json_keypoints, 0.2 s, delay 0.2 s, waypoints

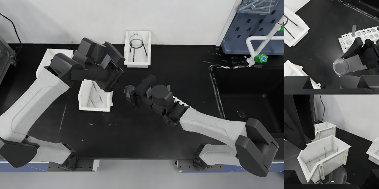R 253 17 165, 62 76 -22, 77 -64 -3, 40. L 247 79 249, 38 -54 -75, -81 -59 2, 29. Camera -141 -31 827, 52 0 -86, 0 -100 0
{"right": {"points": [179.6, -73.9, 191.2, 230.4, 36.0, 165.7, 276.6, -2.1, 164.1]}, "left": {"points": [200.9, 144.2, 339.1, 227.1, 64.7, 249.7, 266.3, 93.4, 248.9]}}

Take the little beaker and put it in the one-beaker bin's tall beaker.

{"right": {"points": [181.5, -72.5, 196.7, 234.7, 36.1, 177.1, 273.7, 5.8, 177.2]}, "left": {"points": [203.2, 139.7, 343.6, 230.7, 59.4, 255.4, 270.2, 87.5, 255.5]}}
